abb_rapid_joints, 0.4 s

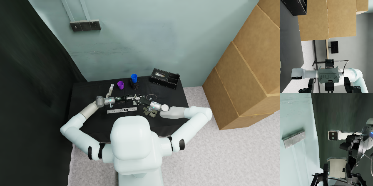R joints 85 56 -124 -105 -110 40 -2, 441 -27 248, 49 87 7, -87 49 -2, 32. L joints -64 49 82 -83 -140 46 -23, 444 19 250, 10 -99 -9, -3 -10 99, 60. Camera -177 -25 1336, 52 -3 -85, -10 -100 -2
T_ROB_R: MoveAbsJ [85.0,56.4,-123.8,-105.4,-109.7,39.7,-2.4], vmax, fine, tool0;
T_ROB_R: g_MoveTo 32.3;
T_ROB_L: MoveAbsJ [-63.8,49.1,82.4,-83.4,-140.4,46.1,-23.2], vmax, fine, tool0;
T_ROB_L: g_MoveTo 59.7;

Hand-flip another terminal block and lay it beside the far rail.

T_ROB_R: MoveAbsJ [84.9,56.4,-123.7,-105.4,-109.8,39.6,-2.5], vmax, fine, tool0;
T_ROB_R: g_MoveTo 21.5;
T_ROB_L: MoveAbsJ [-63.2,46.8,80.7,-83.3,-141.9,45.2,-18.7], vmax, fine, tool0;
T_ROB_L: g_MoveTo 60.0;
